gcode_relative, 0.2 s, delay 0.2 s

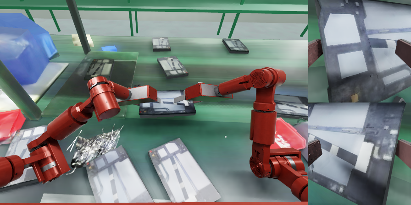R 574 -144 116, 48 46 -74, 30 -88 -36, 94. L 572 22 110, 54 -39 -74, -19 -92 35, 94. Base. Head 0 45. Camera 108 0 569, 71 -1 -71, 0 -100 0

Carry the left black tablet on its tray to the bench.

M100 (base) -8.2 -4.2 -1.2
